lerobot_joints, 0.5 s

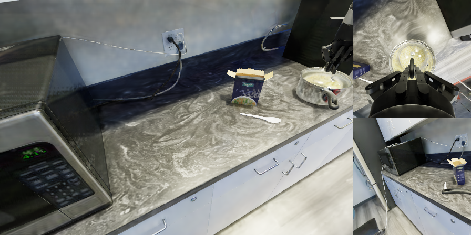R joints -219 -59 73 -104 -90 -3, 625 -336 144, 0 0 -100, -59 -80 0, 12. Camera 341 467 492, 68 -30 -67, -47 -88 -8
{"j1.pos": -219.2, "j2.pos": -59.2, "j3.pos": 73.5, "j4.pos": -104.1, "j5.pos": -90.0, "j6.pos": -2.7, "grip.pos": 14}

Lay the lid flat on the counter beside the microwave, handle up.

{"j1.pos": -219.1, "j2.pos": -60.1, "j3.pos": 70.4, "j4.pos": -100.1, "j5.pos": -90.0, "j6.pos": -2.7, "grip.pos": 0}
